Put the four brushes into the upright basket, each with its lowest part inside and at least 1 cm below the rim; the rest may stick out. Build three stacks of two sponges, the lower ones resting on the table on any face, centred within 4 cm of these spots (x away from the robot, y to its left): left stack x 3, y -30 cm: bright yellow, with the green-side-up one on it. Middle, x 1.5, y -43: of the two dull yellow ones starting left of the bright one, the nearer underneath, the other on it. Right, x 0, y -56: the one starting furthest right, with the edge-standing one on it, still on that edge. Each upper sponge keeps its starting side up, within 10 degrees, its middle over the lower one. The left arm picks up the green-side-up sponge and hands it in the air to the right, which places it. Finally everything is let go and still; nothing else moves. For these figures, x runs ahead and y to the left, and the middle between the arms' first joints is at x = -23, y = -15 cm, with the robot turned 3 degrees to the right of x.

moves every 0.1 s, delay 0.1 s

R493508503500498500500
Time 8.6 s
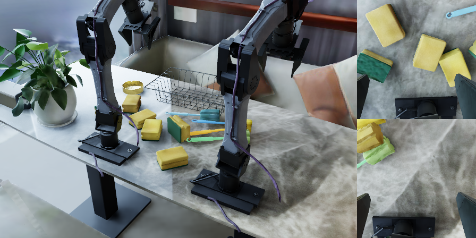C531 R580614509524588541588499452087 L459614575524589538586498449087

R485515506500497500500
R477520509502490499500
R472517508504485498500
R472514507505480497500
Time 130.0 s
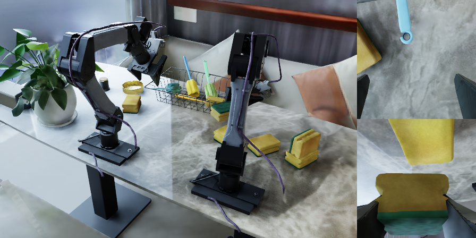C531 R548663527480597488550500413051 L464648569530583547585499447087

R513525496496494499500 L460513524493473504500
R511527493494496500500 L461519522492474504500
R510528492494498500500 L463523521493476503500
R508527492494499500500 L470527519494480503500
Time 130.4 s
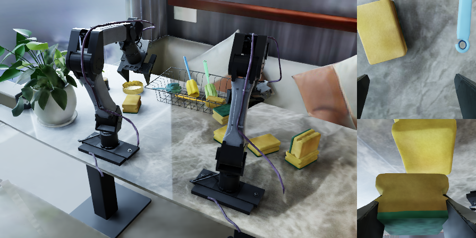C531 R549667528481598489554501416051 L453653576515587547596499471087

R508524492494499500500 L475529513495483502500
R507522493494499500500 L481528504494488502500
R507522493494499500500 L484531498493491503500
R507522493494499500500 L488530497494493503500
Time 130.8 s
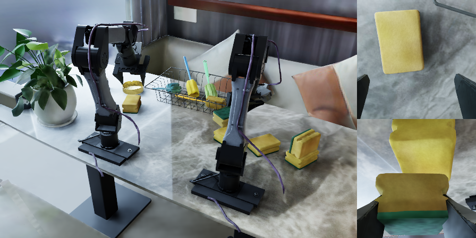C531 R550669528481598489554501416051 L448657581510587549598499482087

R507521492494500500500 L488530496494494503500
R507521492494500500500 L489528495494494502500
R507520492495500500500 L490525494494495502500
R507520492495500500500 L491524494494496502500
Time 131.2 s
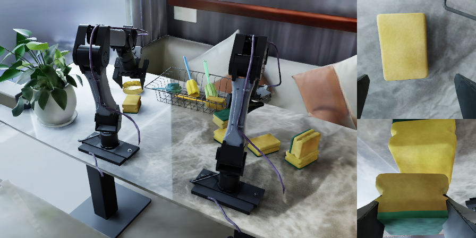C531 R550670528481598489554501416051 L447662582509587548599499485087

R507519492494500500500 L491523493494496502500
R507518493494500500500 L491523493495496502500
R507519493494499500500 L492523493495497502500
R507519493495499500500 L492522493494497503500
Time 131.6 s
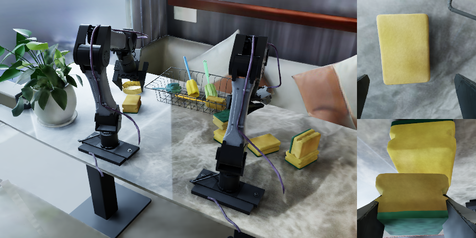C531 R550671528481597488554500416051 L447665582508587549599499486087

R507518493495499499500 L492519493494497503500
R506517492494500500500 L492517492495497502500
R506516492494500500500 L492515493495497502500
R506516493495500500500 L493515492495497502500
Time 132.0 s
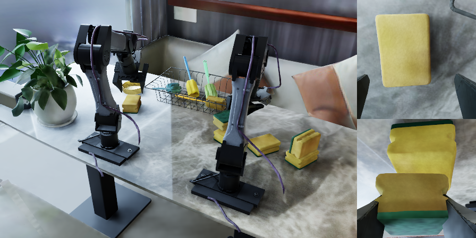C531 R550672528481598489554501416051 L447666582508587548599499486087

R506516492495500500500 L493514493495497502500
R505513493495500500500 L493514493495497502500
R504507496497499500500 L494511494496497502500
R502503499 L496507496498498502500
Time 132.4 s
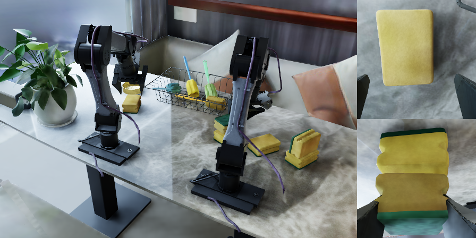C531 R551676526481597484554497416051 L446668580506589545599499487087

L497503498
L498502499
hold
hold
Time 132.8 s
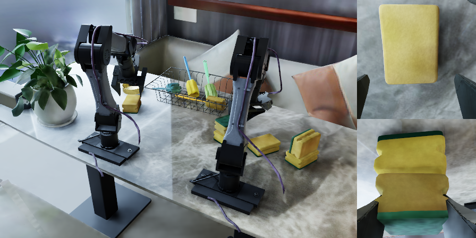C531 R551676526481597484555497416051 L445669580505589545599501488087

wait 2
L499510501
L498519502499499500500
L498518499
L499517497
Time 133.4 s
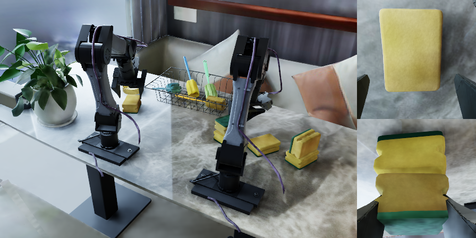C531 R551676526481597484555497416051 L445674580504590544599501489087

L500514500
L500515499
L500514498
L500511498
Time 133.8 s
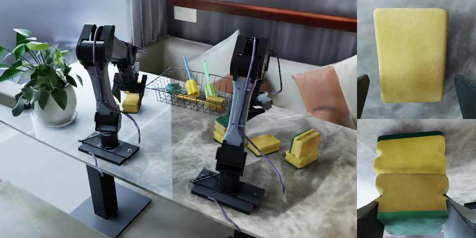C531 R551676526481597484555497416051 L445679580504590544599501489087

L500509499
L500507500
L500508499
L500508500
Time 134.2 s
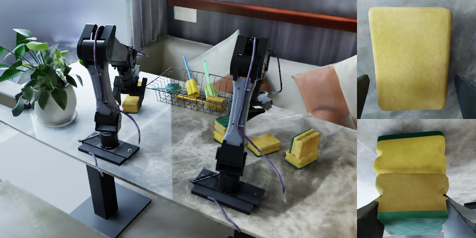C531 R551676526481597484555497416051 L445682580504589544599501489087

L500508499
L500505499
L500502499
hold
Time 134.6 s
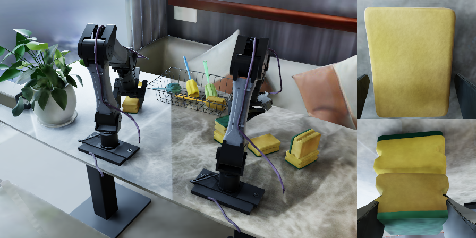C531 R551676526481597484555497416051 L444683580504590544599501489087

hold
L500500500500500500460
L500500500500500500460
L500500500500500500476
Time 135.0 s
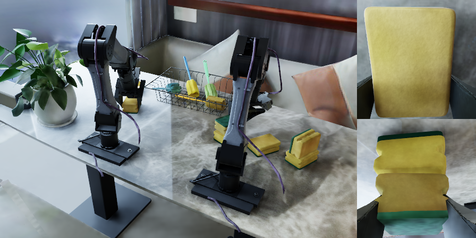C531 R551676526481597484555497416051 L444683580504590544599501489054

L500500500500500500492
L500500500500500500492
L500500500500500500492
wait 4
R500500500500501499537
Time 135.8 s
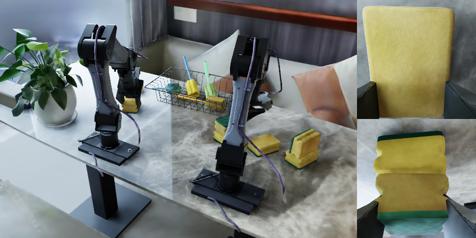C531 R551676526481597484555497416051 L444683580504590544599501489054

R500500500500500499537
R500500500500500500522
hold
hold
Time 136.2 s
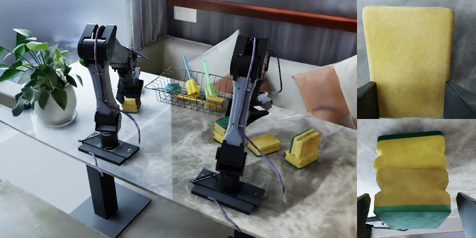C531 R551676526481597484555497416087 L444683580504590544599501489054

hold
R501489501 L499490494
R502478501 L499481488
R504466503 L499464486
R505459503 L500451491503500499490
R507454498503504498500 L501434501506501499490
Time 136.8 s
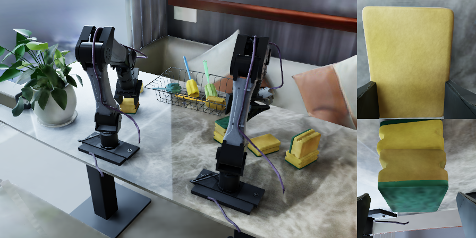C531 R552667527481597482554496416087 L443678572503593537599501489054

R508453493503508497500 L502422508508502498490
R509464483504512497500 L507427508509504498490
R511472479506514495500 L511437505508506498490
R509481474504514495500 L514447500506507499490
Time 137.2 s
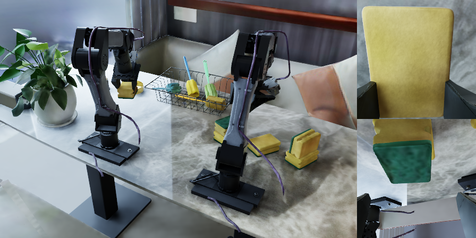C531 R555656524481597486546497411087 L443658572503592540599501490054

R508490465501517496500 L523454495505509499490
R510497461501520496500 L530457491506510499490
R512499457501523496500 L535463487506510498490
R512499457501523496500 L536467485506509498490
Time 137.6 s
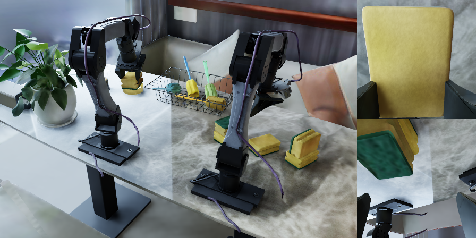C531 R559655512482598492526497404087 L451648568508592539598501478054

R510500457500523497500 L538473484505508498490
R510502458499523497500 L538476483505507498490
R510502458499523498500 L538479482505507498490
R510503458500523498500 L538482481504507498490
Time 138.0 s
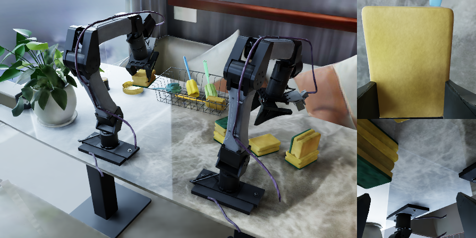C531 R563655499482598497499496400087 L464644562513591539594501466054

R509503458500522499500 L538485481504507498490
R509504458500522500500 L538487482503506498490
R508504459500521501500 L538489482502506499490
R507505459500520502500 L538490482502506498490
